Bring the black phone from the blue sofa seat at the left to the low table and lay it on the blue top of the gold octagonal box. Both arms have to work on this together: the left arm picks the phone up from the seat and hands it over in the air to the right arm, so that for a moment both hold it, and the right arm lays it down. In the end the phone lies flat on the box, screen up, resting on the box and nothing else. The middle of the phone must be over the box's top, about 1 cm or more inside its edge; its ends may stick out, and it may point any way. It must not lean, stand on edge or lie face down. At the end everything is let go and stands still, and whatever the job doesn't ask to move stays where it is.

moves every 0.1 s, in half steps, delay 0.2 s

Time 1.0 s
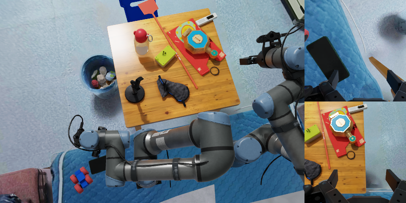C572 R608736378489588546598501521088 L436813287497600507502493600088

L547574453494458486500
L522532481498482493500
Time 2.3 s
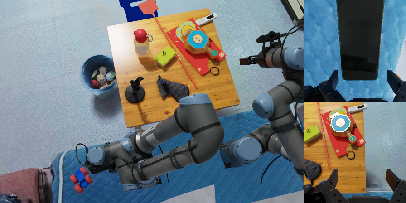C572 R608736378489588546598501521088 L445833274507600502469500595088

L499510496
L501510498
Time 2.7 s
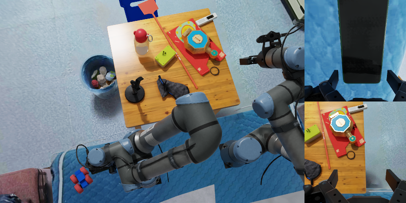C572 R608736378489588546598501521088 L445834273507600502469500595088

L500508500
L500508500
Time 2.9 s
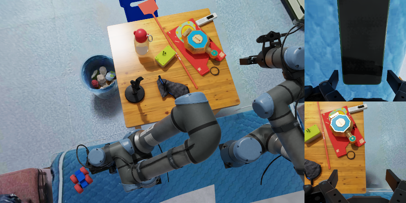C572 R608736378489588546598501521088 L445835273507600502469500595088

L500508500
L502508501
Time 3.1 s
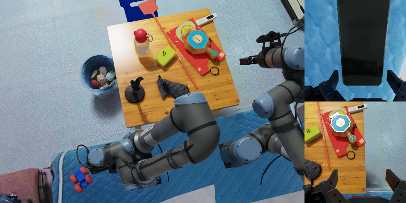C572 R608736378489588546598501521088 L445836273507600502469500595088

L502506501
L502506501
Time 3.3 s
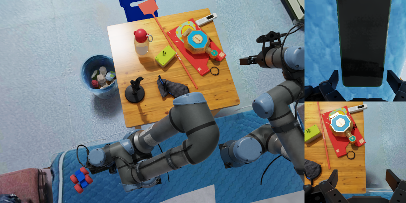C572 R608736378489588546598501521088 L445837273507600502469500595088

L500506500
L500506500
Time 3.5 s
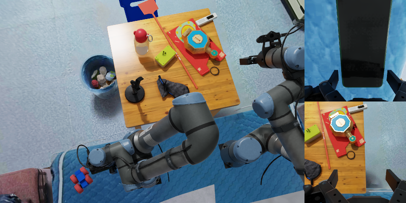C572 R608736378489588546598501521088 L445837273507600502469500595088

L500506500
L502506501
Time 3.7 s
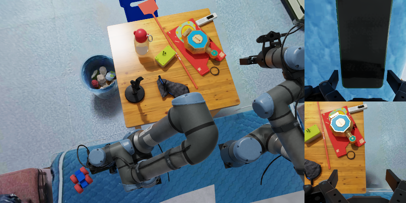C572 R608736378489588546598501521088 L445838273507600502469500595088

L502508501
L502506501
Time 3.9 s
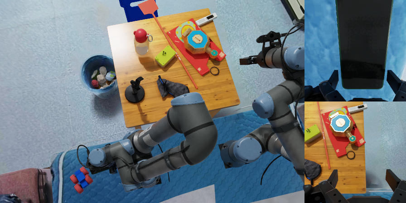C572 R608736378489588546598501521088 L445838273507600502469500595088

L500506500
hold
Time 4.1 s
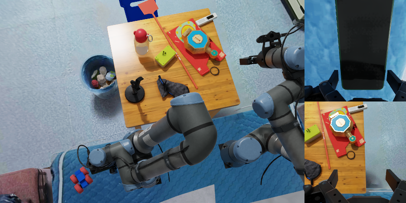C572 R608736378489588546598501521088 L445839273507600502469500595088

hold
hold
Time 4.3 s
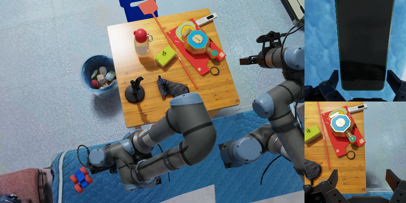C572 R608736378489588546598501521088 L445839273507600502469500595088

hold
hold
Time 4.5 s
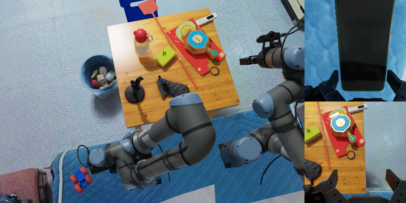C572 R608736378489588546598501521088 L445839273507600502469500595088

L502500501500498500478
L500500500500498500478
L500500500500498500478
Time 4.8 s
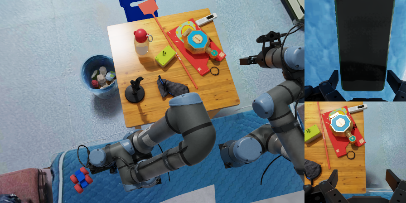C572 R608736378489588546598501521088 L445839273507600502469500595088

L500500500500500500487
L500486500499500502486
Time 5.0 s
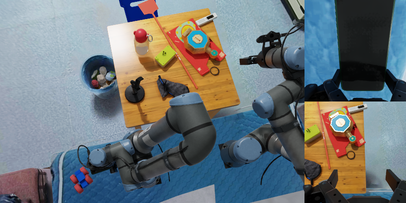C572 R608736378489588546598501521088 L445839273507600502468500595080

L500474500499500502486
L498464499
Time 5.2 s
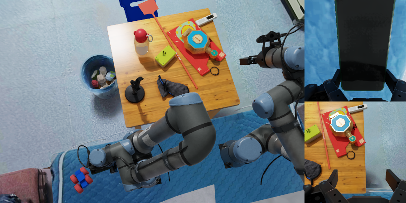C572 R608736378489588546598501521088 L446839273507600503469500595080

L496466499
L496466499
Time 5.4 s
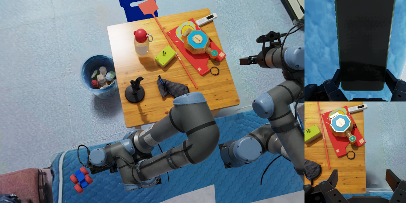C572 R608736378489588546598501521088 L446836273507600502469500595079

L498470499
L498468499
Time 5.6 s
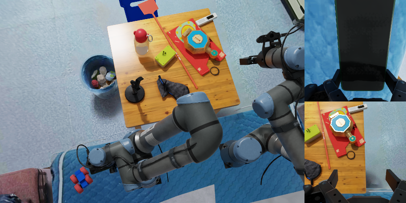C572 R608736378489588546598501521088 L445833273507600502469500595079

L498468499
L498464499
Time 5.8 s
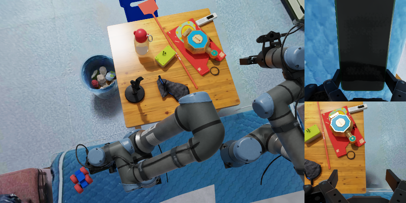C572 R608736378489588546598501521088 L446830273507600502469500595079

L498466499
L498466499
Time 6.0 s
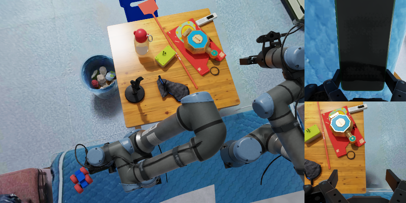C572 R608736378489588546598501521088 L445827273507600502469500595079

L498466499
L500468500
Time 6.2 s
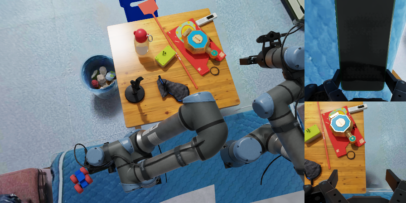C572 R608736378489588546598501521088 L445824273507600502469500595079

L498480499
L498492499
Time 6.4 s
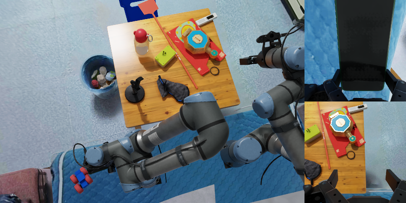C572 R608736378489588546598501521088 L445822273506600502469500595079

hold
hold
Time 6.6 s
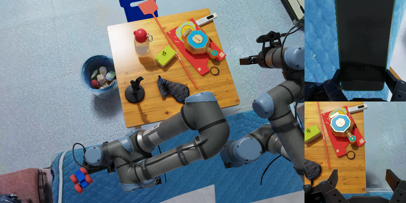C572 R608736378489588546598501521088 L445821273506600502469500595079

hold
L498494501500504500490
L493484504500512500490
L486468513500528500490
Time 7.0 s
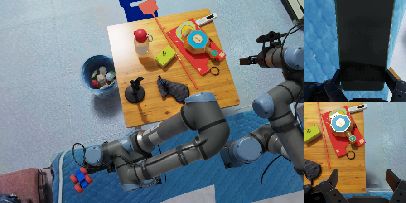C572 R608736378489588546598501521088 L445820273506600502469500595079

L477450521500542500490
L470432533500556500490
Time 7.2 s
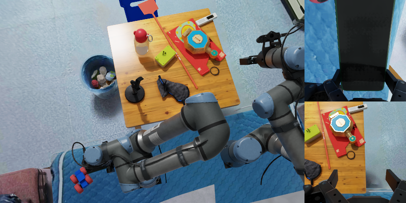C572 R608736378489588546598501521088 L444818274506600502475500597079

L462420543500568500490
L458410559502580501490
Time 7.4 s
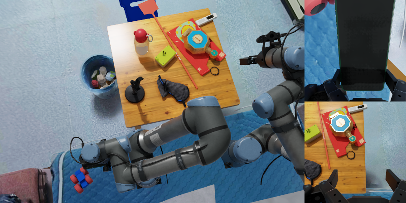C572 R608736378489588546598501521088 L441812277506600501492500600079

L456402573501588502490
L457394592501596502490
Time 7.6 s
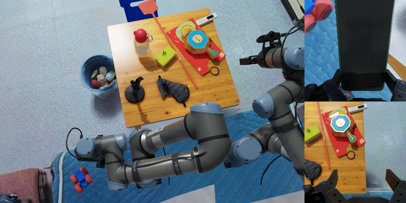C572 R608736378489588546598501521088 L437804281506600499516500599079

L459390611499604502490
L464390631500612500490
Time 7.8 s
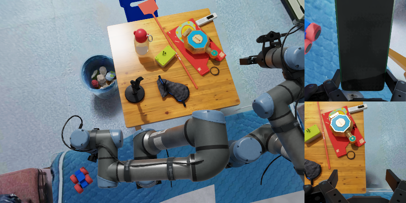C572 R608736378489588546598501521088 L433795289504600498544500590079

L476392649500616500490
L491394666500618500490
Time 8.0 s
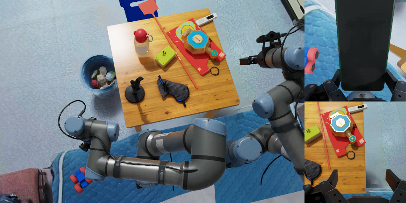C572 R608736378489588546598501521088 L430784301503600497572500569079

L512398681500620500490
L534404691500620500490
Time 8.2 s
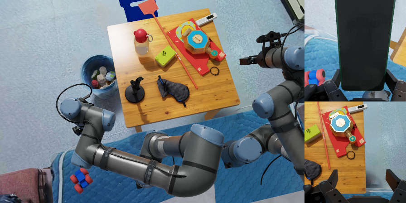C572 R608736378489588546598501521088 L428774315502600496593500538079

L560412696500618500490
L584420697499616502490
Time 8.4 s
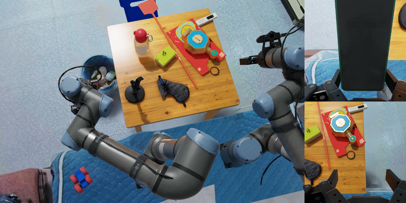C572 R608736378489588546598501521088 L430765333500600496600500500080

L608428689498614501490
L625436678498610501490
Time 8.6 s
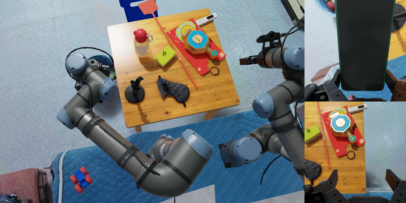C572 R608736378489588546598501521088 L437757351498600496593501464080

L642446664498604499490
L649456645498594499490
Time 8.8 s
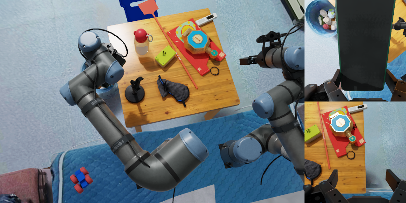C572 R608736378489588546598501521088 L448751368496600496574501433080

L653464626498586501490
L645470602499576502490
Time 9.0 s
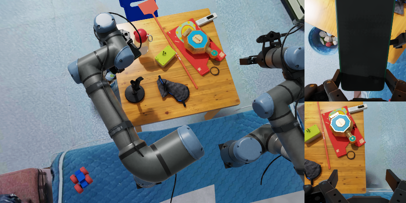C572 R608736378489588546598501521088 L462747382495600498550500414080

L633478580499566502490
L612482559500554500490
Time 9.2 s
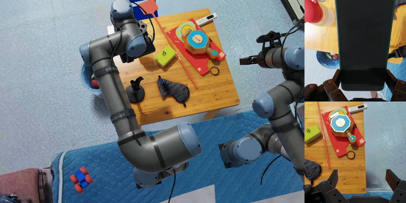C572 R608736378489588546598501521088 L475744392493600499527500404080

L588488540498540499490
L554494522498524499490
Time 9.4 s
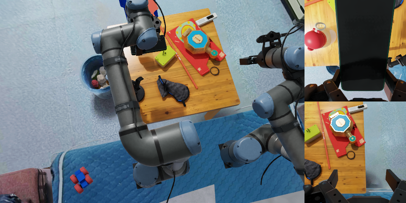C572 R608736378489588546598501521088 L486742398493600500509501400080

L524500509498510499490
L506502502
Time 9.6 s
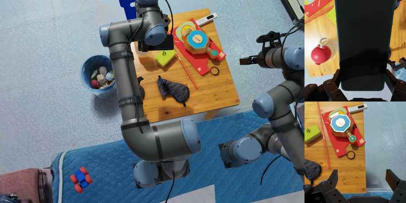C572 R608736378489588546598501521088 L492741401493600500499500400080

hold
hold
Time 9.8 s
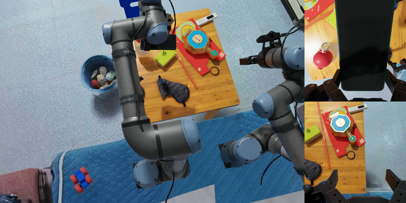C572 R608736378489588546598501521088 L493741401493600500499500400080

hold
R493500504500496500500
R469496512499486502500
R435494525497472503500
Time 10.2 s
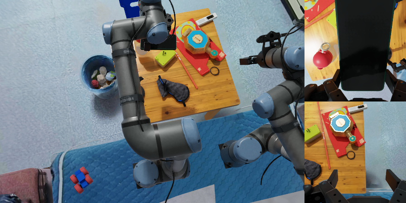C572 R608736378489588546598501521088 L493741401493600500499500400079

R400488538497458503500
R370488546496444505500
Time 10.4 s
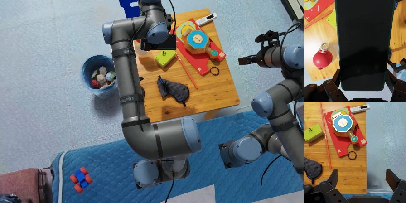C572 R603735380485588544596502528088 L493741401493600500499500400079

R346486551500434508500
R331488553501428511500
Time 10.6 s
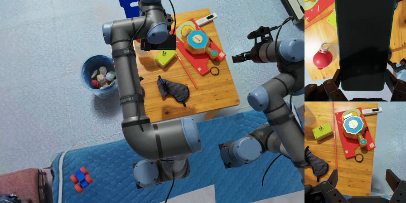C572 R592734384477589540590503543088 L493741401493600500499500400079

R318490553507424512500
R313492548508422515500
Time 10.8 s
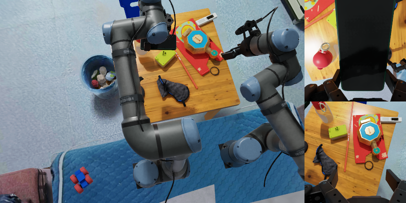C572 R577733389466588534578506562088 L493741401493600500499500400079

R315494542511422518500
R323496536513426518500
